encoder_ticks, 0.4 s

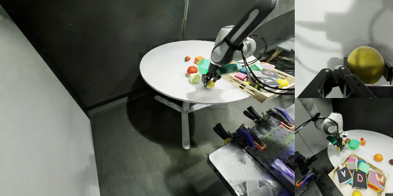R joints -9 34 2 -127 -1 160 4, 531 -61 20, -1 0 -100, 15 99 0, 56. Camera 130 531 549, 66 -24 -71, -42 -90 -8
1950,2433,2068,603,2033,3872,2089,56

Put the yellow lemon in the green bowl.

1938,2328,2077,589,2034,3783,2067,16
